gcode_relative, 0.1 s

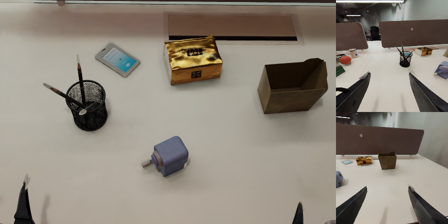R 248 -303 146, 99 -4 -12, -3 -100 3, 87. L 251 299 166, 100 -2 -6, -2 -100 -4, 88. Camera 27 4 866, 50 0 -87, 5 -100 3

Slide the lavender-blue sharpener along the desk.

T1 G91 G1 X3.2 Y2.9 Z1.4 A-0.6 B0.7 C3.2 S87.3
T2 G91 G1 X5.7 Y-12.8 Z-2.3 A1.0 B1.9 C-2.6 S87.8
